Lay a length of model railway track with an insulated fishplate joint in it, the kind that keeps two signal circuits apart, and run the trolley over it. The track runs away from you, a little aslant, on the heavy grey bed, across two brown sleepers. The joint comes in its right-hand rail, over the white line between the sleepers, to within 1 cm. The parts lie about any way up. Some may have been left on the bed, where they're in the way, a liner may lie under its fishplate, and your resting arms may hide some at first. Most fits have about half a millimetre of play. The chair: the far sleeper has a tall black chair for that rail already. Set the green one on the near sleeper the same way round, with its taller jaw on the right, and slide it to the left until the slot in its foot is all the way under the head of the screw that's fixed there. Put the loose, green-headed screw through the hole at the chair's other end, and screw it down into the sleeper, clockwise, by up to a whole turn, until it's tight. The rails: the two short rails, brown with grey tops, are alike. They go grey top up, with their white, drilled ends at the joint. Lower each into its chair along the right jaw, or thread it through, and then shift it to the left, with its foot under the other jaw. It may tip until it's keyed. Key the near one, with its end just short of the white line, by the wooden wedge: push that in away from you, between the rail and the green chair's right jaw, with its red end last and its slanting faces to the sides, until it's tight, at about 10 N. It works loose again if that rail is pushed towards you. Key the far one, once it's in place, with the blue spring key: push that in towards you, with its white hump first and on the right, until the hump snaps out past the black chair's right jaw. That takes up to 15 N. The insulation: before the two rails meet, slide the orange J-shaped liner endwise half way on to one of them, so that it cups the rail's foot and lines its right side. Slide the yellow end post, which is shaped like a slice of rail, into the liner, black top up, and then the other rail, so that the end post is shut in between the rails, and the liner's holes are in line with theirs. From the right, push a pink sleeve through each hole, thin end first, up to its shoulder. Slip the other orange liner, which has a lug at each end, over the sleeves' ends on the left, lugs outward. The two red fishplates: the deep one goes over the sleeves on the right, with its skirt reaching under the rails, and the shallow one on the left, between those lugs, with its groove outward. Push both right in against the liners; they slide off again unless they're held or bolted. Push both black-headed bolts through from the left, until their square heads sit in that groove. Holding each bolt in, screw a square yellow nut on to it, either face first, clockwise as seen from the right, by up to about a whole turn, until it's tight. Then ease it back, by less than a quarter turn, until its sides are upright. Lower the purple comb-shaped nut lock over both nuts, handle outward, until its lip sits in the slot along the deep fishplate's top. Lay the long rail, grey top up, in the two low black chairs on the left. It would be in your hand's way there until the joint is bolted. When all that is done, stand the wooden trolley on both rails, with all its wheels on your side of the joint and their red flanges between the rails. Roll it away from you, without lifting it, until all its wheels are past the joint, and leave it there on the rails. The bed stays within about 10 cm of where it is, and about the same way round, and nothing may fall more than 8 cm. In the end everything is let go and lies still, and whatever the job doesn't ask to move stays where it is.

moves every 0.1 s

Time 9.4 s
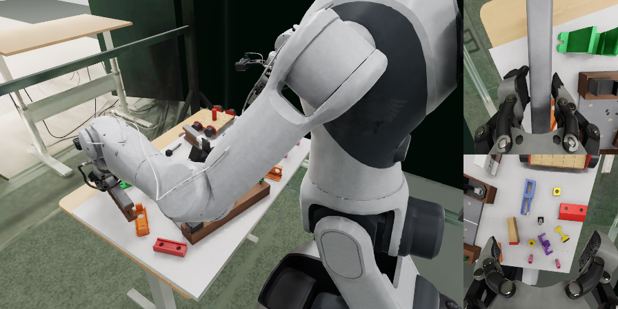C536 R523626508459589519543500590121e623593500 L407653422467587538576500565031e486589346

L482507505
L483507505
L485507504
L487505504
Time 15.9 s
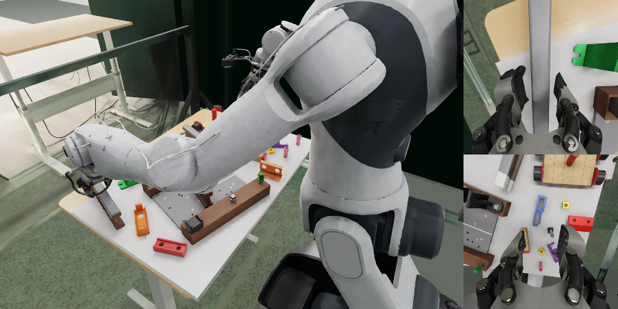C536 R509621504456588520544501590043e609590508 L398659423469588537577500564039e481585356

R465486488500500504483 L511480491
R476490492500499502493e477489511 L508488495
R476491492501499502500e476491508 L515488493
R471490492501500502500 L524483490
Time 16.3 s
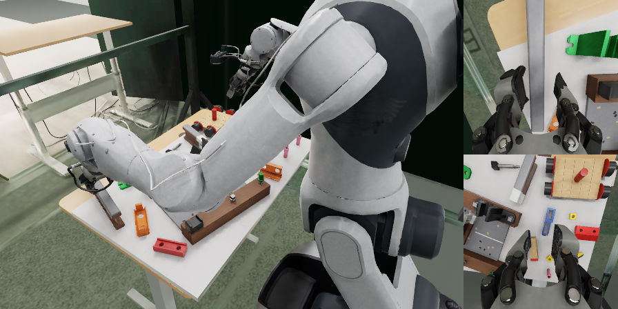C536 R498618500454586520544502590032e599588510 L404653419469588537576500565039e484588347

R465489488500499503500 L528481488500499501500
R475492491 L519488493
R476500490500500502500e480496499 L520489493
R470506488500500503500e477498496 L524483490
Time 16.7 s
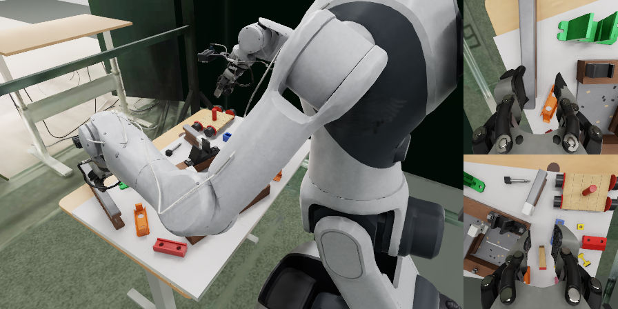C536 R487616497450584521544504590032e589588509 L413646415468587537576500566039e489590337

R466508487500499503500 L528481489
R478505490 L518488493
R481512490500500501500 L519488492501500500500
R476519491501500502500 L524483489
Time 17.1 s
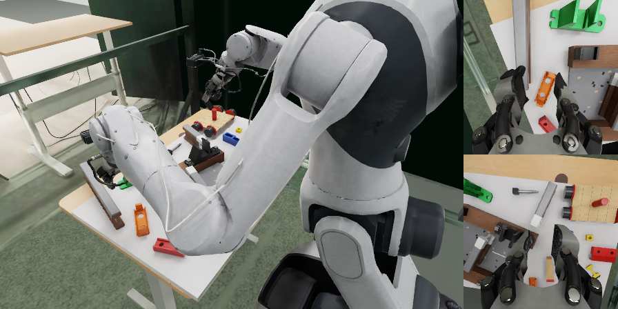C536 R476620494448582522544504590032e581589505 L422640411468587537575500566039e493590328

R475526488 L528481489
R485519490499499500500 L518488493
R486520490499500501500 L519488493
R481526491 L525484489500499501500
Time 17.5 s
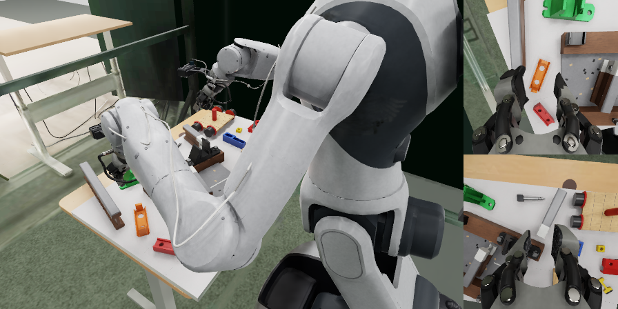C536 R468628492446581522544505590032e577593499 L431633408467587537575500566039e497588320

R480532488499499501500 L528480489
R487521490e494512480 L519488493e503488481
R488522490e493512478 L518488492e502484480
R482525491499501501500 L524485489500500500500
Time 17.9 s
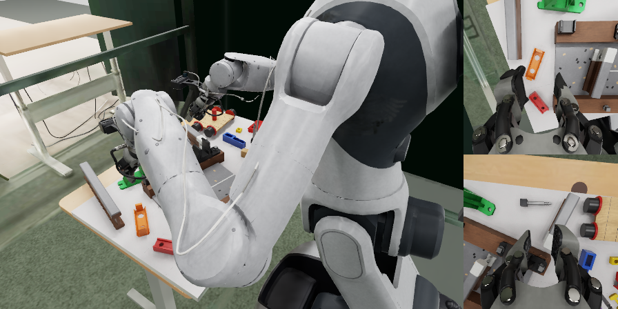C536 R462638490444580522543505590032e573597492 L440627404467587537574500567039e499583312

R480530488499501501500 L529481489
R487520491 L519487492
R487521491499500501500 L507496497e498487489
R481525491 Le494487493
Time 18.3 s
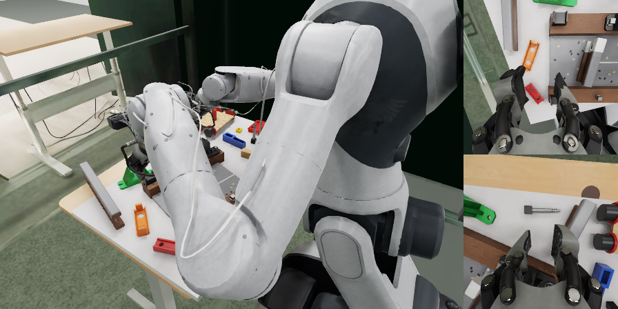C536 R454647488443579523544506590032e569598485 L447623401467587538574499567039e501579307

R482530488498500500500
R486519491
R487514493499500501500
R486512494e489499484 Le496492496
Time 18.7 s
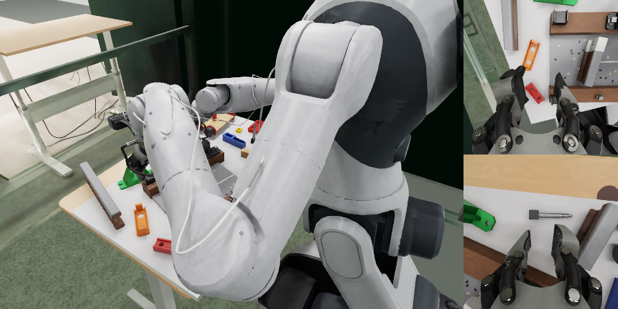C536 R449656485442578522544507590032e564598478 L447623401467587538574500567039e500577306

R489513493 Le495490496
R491511494499500501500
R493508495
R494506496
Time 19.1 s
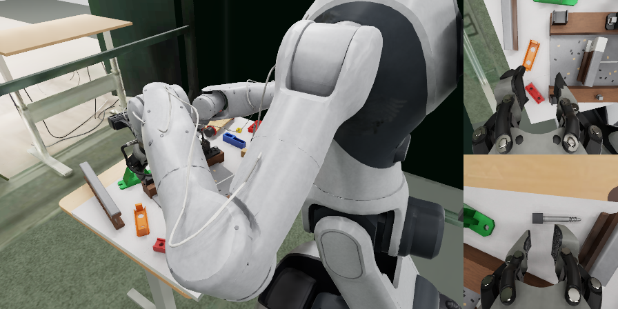C536 R446661484441578522544507590032e560597474 L447623401467587537575500567039e498575305

R494504496
R494503497
R494504497 Le497493497
R494504497 Le497492497
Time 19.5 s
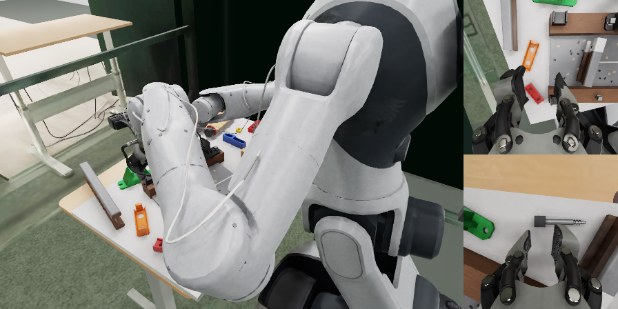C536 R444663483441578522544507590032e558596472 L447623401467586538574500567039e498574305

R495502497
R497499497
R498498497
R498499498
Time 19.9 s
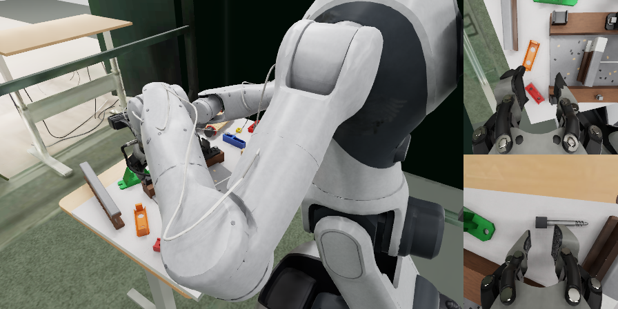C536 R443664483441578522543507590032e557596471 L447623401467587537575500567039e497573304

R498499498
R498498498
R498498498
R499498498
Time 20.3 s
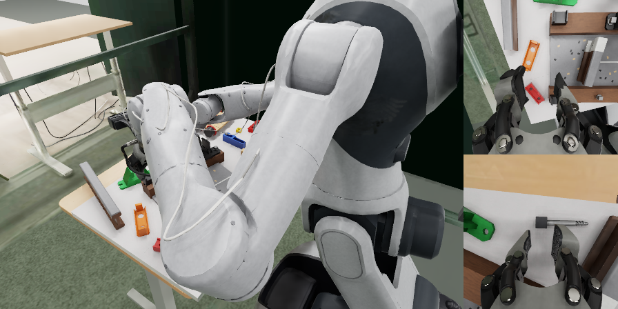C536 R443664483441578522543507590032e557595471 L447623401467587537575500567039e497573304

R499498498
R499499499
hold
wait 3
R497505500500501501500
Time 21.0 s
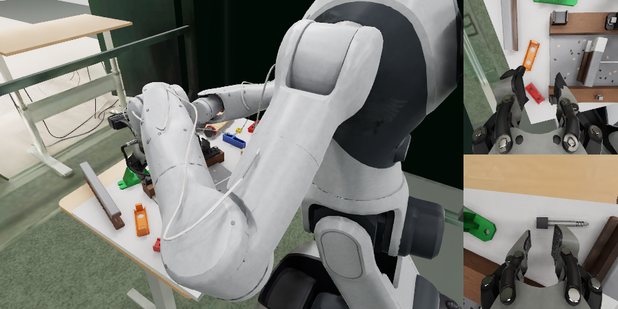C536 R443664483441578522544508590032e556595471 L447623401467587537575500567039e497573304

R496510500
R496510499500501501500
R496507500
R497504499
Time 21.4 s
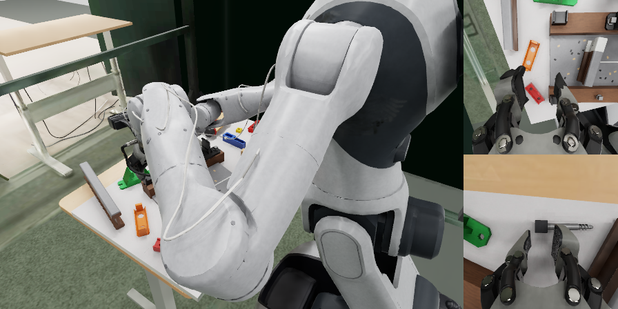C536 R442668484440577523545508589032e554594469 L447623401467587537575500567039e497573304

R497503499
R497504499
R497505500
R497505500
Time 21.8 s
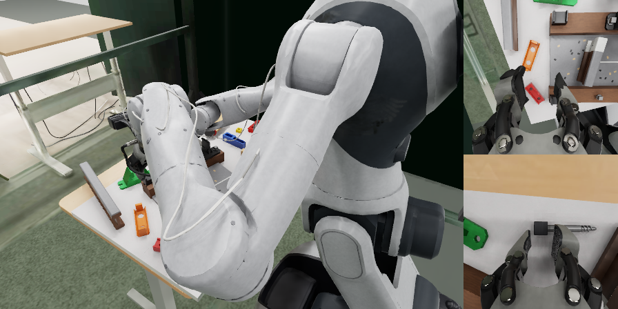C536 R441670484440577523545508589032e552592468 L447623401467587537575500567039e497573304

R497502499
R498500499
R498499499
R499499499500500500469
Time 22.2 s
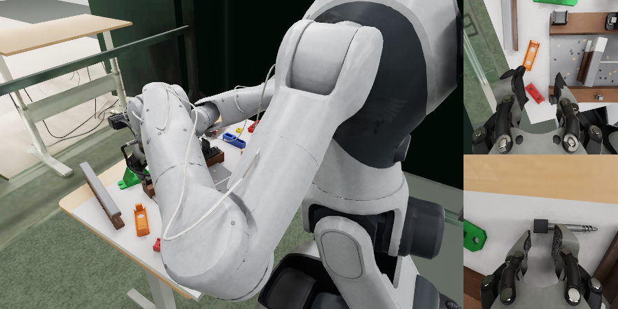C536 R441671484440577523545508589025e551591467 L447623401467587537575500567039e497573304

R499499499500500500469
R499499499500500500482
R499499499500500500482
R499499499500500500482
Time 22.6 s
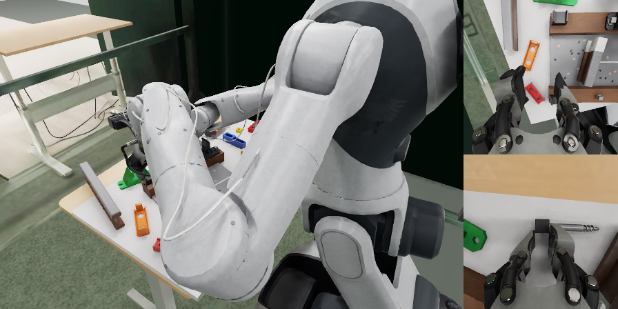C536 R441671484441577523545508589019e551591467 L447623401467587537575500567039e497573304

R499499499
R499499499
R499498499
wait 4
R501497498500494500490
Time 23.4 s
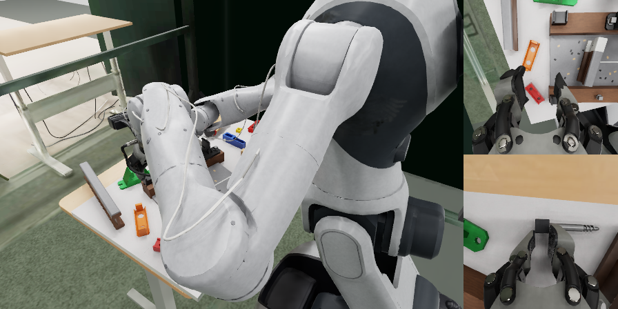C536 R440670483440577522543508590019e551591468 L447623401467587537575500567039e497573304

R502495496500488500490
R504498499501485500490
R506501500501485500490
R506502501501486500490
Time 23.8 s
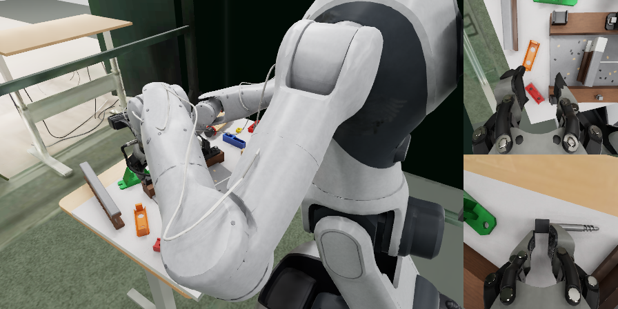C536 R441668481436577508523509597019e555594473 L447623401467587537575500567039e497573304

R505502500501486500490
R505502499501485500490
R503500500501485500490
R503499501501486500490
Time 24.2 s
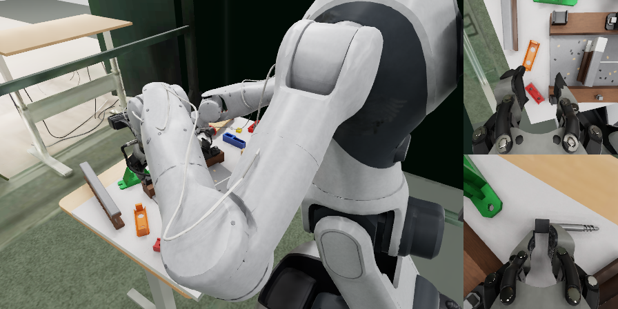C536 R443669479436577494501508600019e557593478 L447623401467587537575500567039e497573304

R503499501500486500490
R503500500500486499490
R502500502501486500490
R501502501501488500490
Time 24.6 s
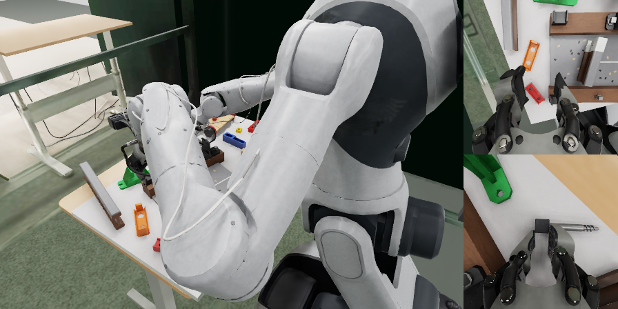C536 R444669478439577480480509597019e555590480 L447623401467587537575500567039e497573304

R502505500501490500490
R500503498501494500490
hold
R499499499
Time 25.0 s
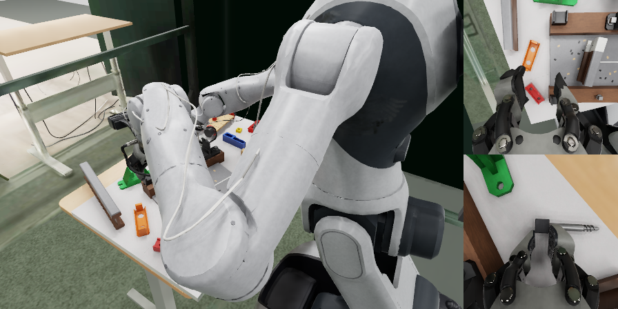C536 R445670478441577477473508596019e552587480 L447623401467587537575500567039e497573304

R499499499500499501514
R500499500500499501510
R500500501500500500507
hold
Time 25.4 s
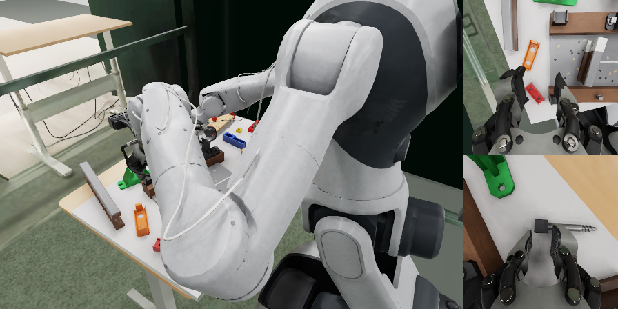C536 R445670478440577476473508596028e552587480 L447623401467587537575500567039e497573304

hold
hold
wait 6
R500496500 L503488509500500501507
R500492500 L505477518500500501507
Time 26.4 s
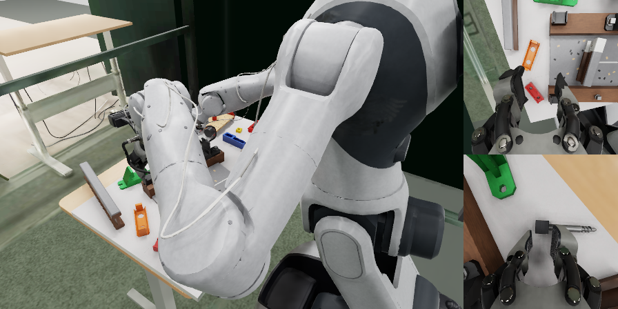C536 R444668477440577476472508596028e552588480 L447620403466587536574501567044e496573306

R501491501 L506470526
R503496502 L503480518
R505485503 L505475524e478492516
R508474504 L510466533500501500500e468491527
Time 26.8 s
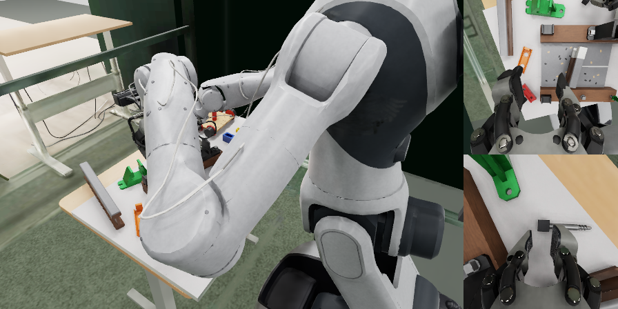C536 R445662478441577476472508596028e557590484 L450611412467587536574500568046e488574314

R514471509500503500500 L508467537501503501500
R522476513501505499500 L508477537502503501500
R527480514501505498500 L509484534
R517489509500503499500 L506490522e482487518
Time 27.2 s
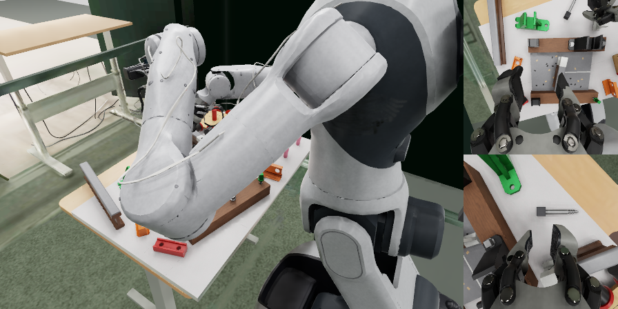C536 R452652481441578480478507597028e568594491 L454602425467586539575499566046e479574327

R517488510500503500500 L505494523e484487518
R523483512500505499500 L506497529
R526479515501506499500 L510497536
R517488510501503499500 L507498523e487488519
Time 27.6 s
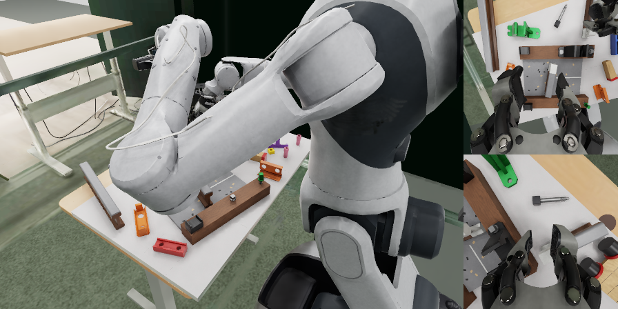C536 R460645485440579485484507598028e576596495 L457601436467586539575499566046e473571337

R517488509500503499500 L506498522e488487520
R523483511500505498500 L506499529
R526479514501505498500 L510499536500502501500
R517488509e514503503 L507500523
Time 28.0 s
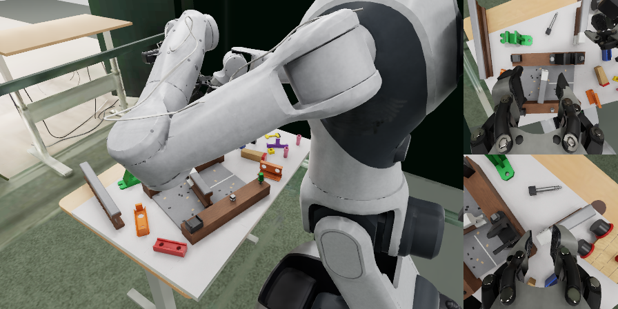C536 R467638489442580488489506599028e583596499 L459600448467586539576500565046e470568348

R517488510500503500500e515503502 L507500523e492486521
R523484510500505499500 L508500530e491483529
R526479514501505498500 L509498535
R517487509500503499500 L506499523
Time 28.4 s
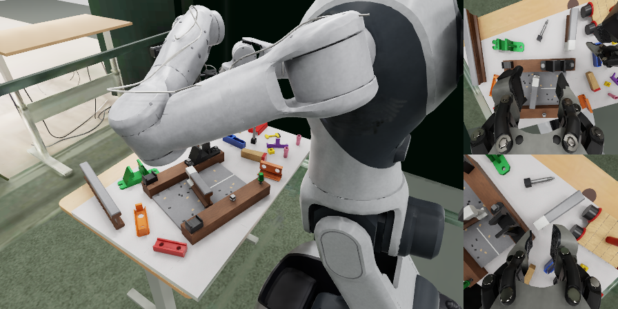C536 R475631493442581492495506600028e589596501 L462600459467586539576500565046e468564359

R518490511501504499500 L506505522
R526489513501505498500 L507510528e501494527
R529485516501505499500 L512511534499502500500e502493531
R519492511500503499500e518490513 L505505520
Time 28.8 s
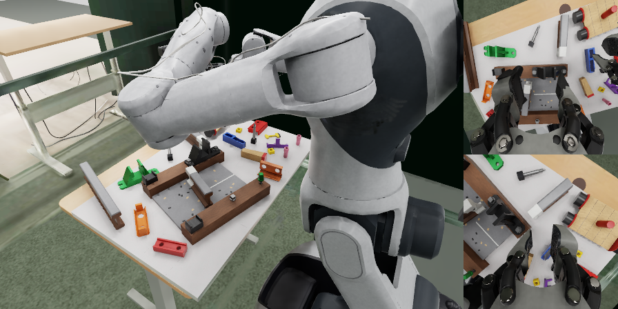C536 R484625497443582496501506600028e596594504 L465604469467586539577500564046e469563369

R521495511500504498500e519488514 L505513517
R528494516502506498500 L505523520
R533492518502507498500 L510530522
R523498511501505498500 L506519513
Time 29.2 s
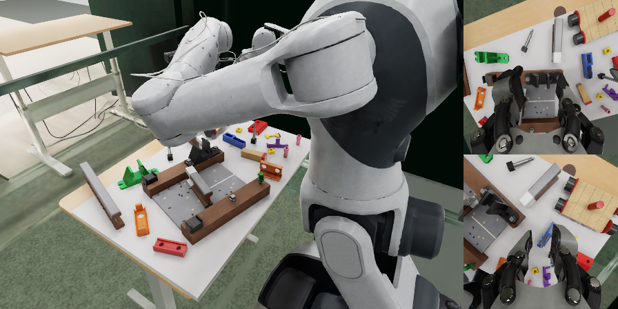C536 R493622502444583501509505600028e605590509 L467611477467586539577501564046e472567375

R522500511501504498500 L505522509
R529501514501506498500e527482512 L503529511
R534501518501507497500e532478513 L507537511
R524502513502504497500 L505524507
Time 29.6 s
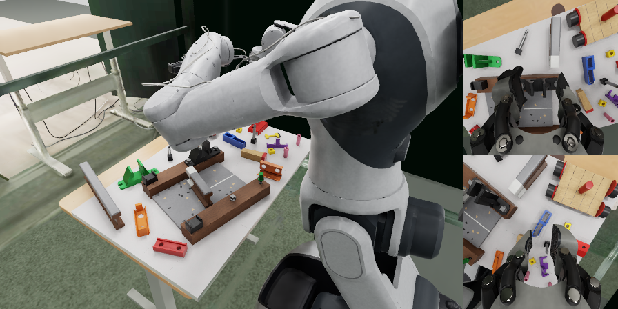C536 R503622507447584506516504599028e614584512 L468622481467586539577501564046e476572378

R523502512501504498500 L505524506
R529501514501506498500 L503530510
R534502518502507497500 L506537510
R523502511501504498500 L505524506e515518504
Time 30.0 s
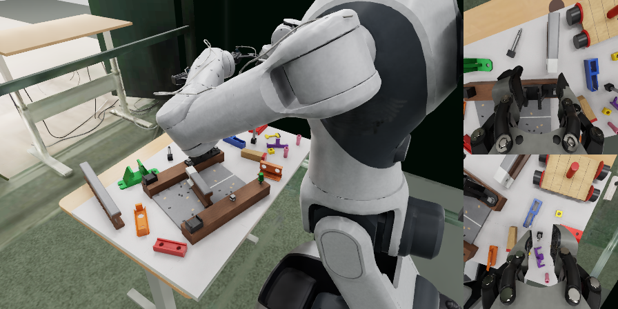C536 R513622512449585511524502597028e623579513 L469633485467586539577501564046e481577381

R523502511501504498500e522479505 L505524506500501499500e517518505
R529502514501506498500e527472505 L505530510
R533502518502506497500 L505535509
R524503512501504497500 L504523506
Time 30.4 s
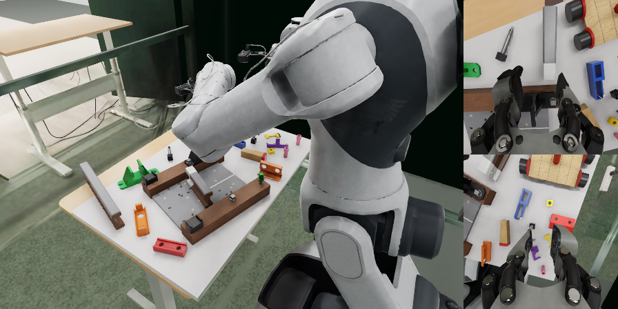C536 R523622517451586515531501595028e631570514 L470644489467586540578501563046e488583384

R512502505 L504518505
R504501501 L503517506
L504518505e514509506
L503515504e513508505
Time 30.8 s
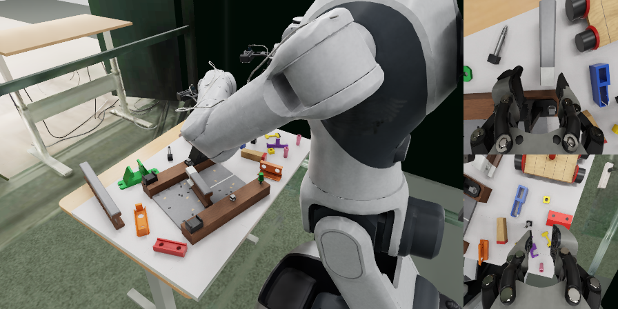C536 R525622518453587515531500595028e633568514 L470651491467586539578501563046e492585387

L504512503
L503509503
L502507503
L502507503
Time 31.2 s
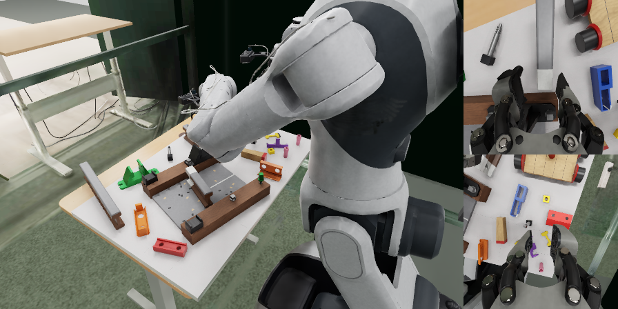C536 R525623518453587515531500595028e633568514 L471654492467586539578501563046e494586388

L502507503
L503507502
L503505502
L502503501
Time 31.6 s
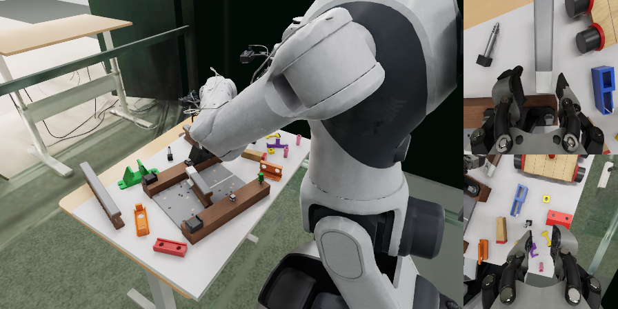C536 R525623518453587515531500595028e633568514 L471656492467586539577501563046e496586389

L502501501
hold
hold
hold
hold
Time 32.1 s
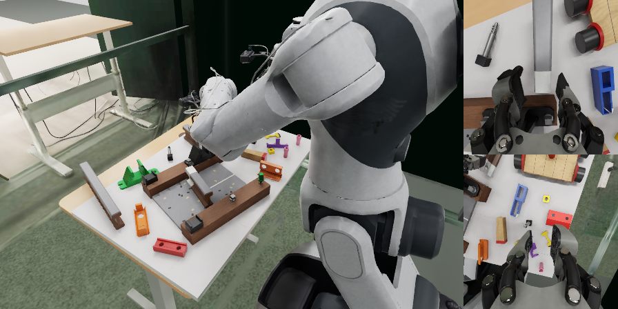C536 R525623518453587516531500595028e633568514 L471656493468586539578500563046e496586390

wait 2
L499507503
L498512505500501500500
L499512504
L498510503
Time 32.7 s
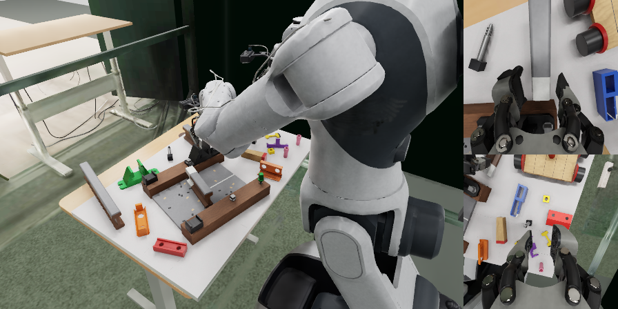C536 R525623518453587516531500595028e633568514 L471660494468586540578500562046e498586392

L498508503
L497507503
L498503502
L498502502
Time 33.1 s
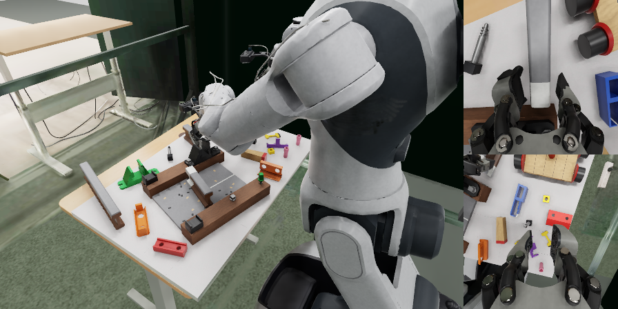C536 R525623518453587516531500595028e633568514 L470663495468586540578500562046e500586394

L497504503
L496505503
L497503502
L498500501
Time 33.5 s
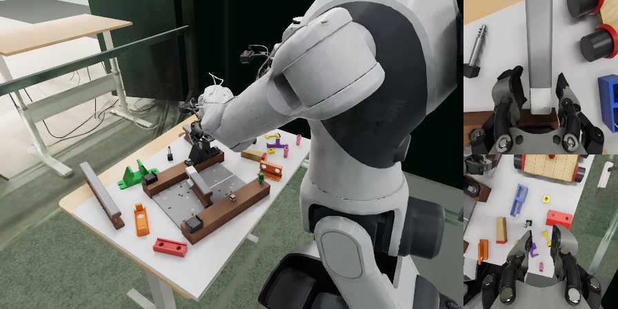C536 R525623518453587516531500595028e633568514 L470665496468586540578500562046e501585396

L499499501
L498498501500500500460
L499498501500500500460
L499498501500500500468
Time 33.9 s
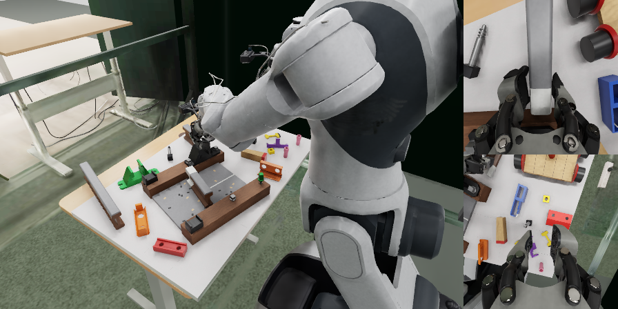C536 R525623518453587516531500595028e633568514 L470665496468586539578500562031e501585396

L499499501500500500471
L499499501500500500471
L499499501500500500471
hold
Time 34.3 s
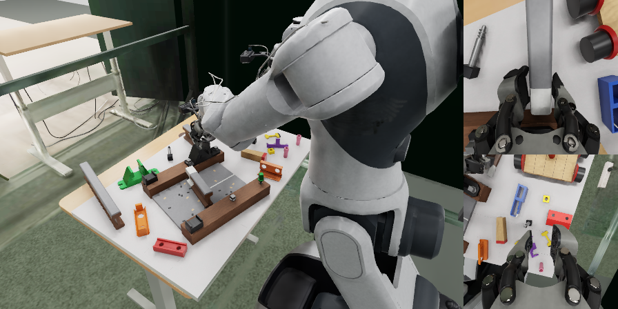C536 R525623518453587516531500595028e633568514 L470665496469586539578500563031e501585396

hold
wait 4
L500485500
L500471500
L498454503
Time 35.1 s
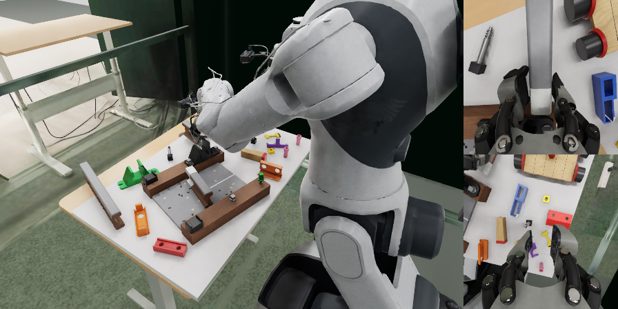C536 R525623518453587516531500595028e633568514 L470658496469587538578500563031e497584394

L499446502
L501443497502500502490
L503445491
L508464481501500501490
